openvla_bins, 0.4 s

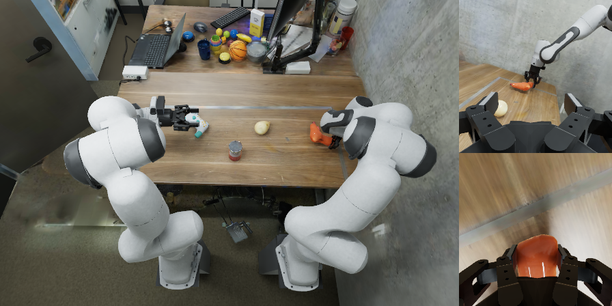R 530 -54 1287, -3 47 88, -38 81 -44, 47. L -134 -151 1053, 99 -4 12, 11 73 -68, 85. Camera 1156, 1 -46 -89

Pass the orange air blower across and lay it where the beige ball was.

128 131 133 127 128 128 22 127 128 128 128 128 128 254
